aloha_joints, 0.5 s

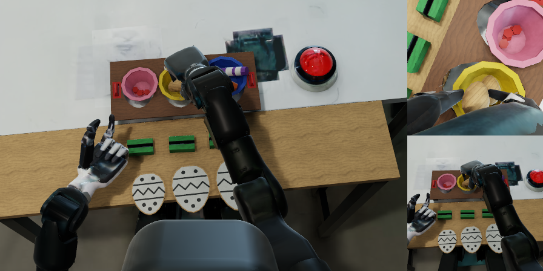R joints -68 10 -4 50 -87 -6 46, 598 61 77, -12 23 -97, 87 49 1, 28, tips -30 103 171, -36 152 183, -33 98 111, -53 109 113, -68 107 107. L joints -13 21 0 -16 -120 17 49, 460 214 163, 56 -15 82, 71 -43 -56, 48, tips -27 122 120, -20 198 118, -5 129 78, 15 132 75, 29 135 74. Camera 20 3 1215, 37 0 -93, 0 -100 0
[-0.235, 0.371, 0.004, -0.280, -2.095, 0.300, 0.851, 0.80, -0.027, 0.122, 0.120, -0.020, 0.198, 0.118, -0.005, 0.129, 0.078, 0.015, 0.132, 0.075, 0.029, 0.135, 0.074, -1.192, 0.181, -0.076, 0.865, -1.524, -0.096, 0.806, 0.38, -0.030, 0.103, 0.171, -0.036, 0.152, 0.183, -0.033, 0.098, 0.111, -0.053, 0.109, 0.113, -0.068, 0.107, 0.107]

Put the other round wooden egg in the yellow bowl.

[-0.235, 0.371, 0.004, -0.280, -2.095, 0.300, 0.851, 0.87, -0.027, 0.122, 0.120, -0.020, 0.198, 0.118, -0.005, 0.129, 0.078, 0.015, 0.132, 0.075, 0.029, 0.135, 0.074, -1.189, 0.179, -0.073, 0.867, -1.522, -0.090, 0.804, 0.00, -0.030, 0.102, 0.171, -0.036, 0.152, 0.183, -0.033, 0.098, 0.111, -0.053, 0.109, 0.113, -0.068, 0.107, 0.107]
